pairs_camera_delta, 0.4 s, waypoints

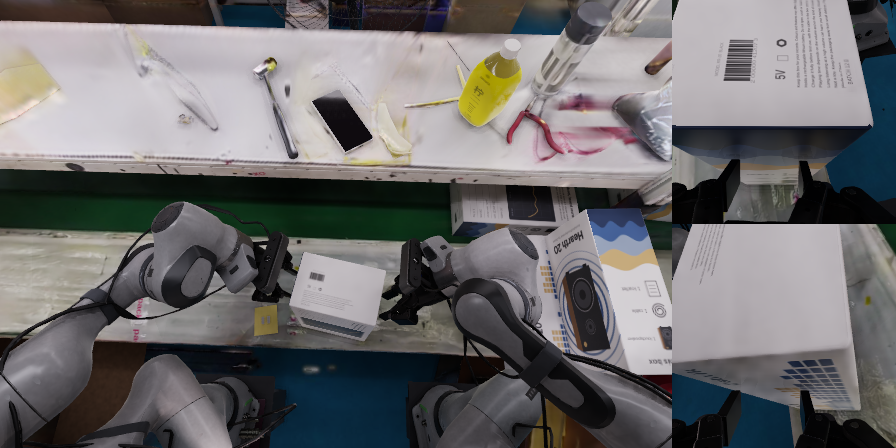R 116 191 909, -61 45 66, 18 -73 66, 51. L -106 142 926, 53 45 72, -26 89 -37, 51. Camera 1204, 0 -37 -93

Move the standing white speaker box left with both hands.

R: position x=-27 y=-10 z=-3 rotation rx=+0.4 ry=+0.0 rz=+2.3 grip=-1 | L: position x=+32 y=+11 z=-8 rotation rx=-0.4 ry=+1.1 rz=-1.6 grip=-1
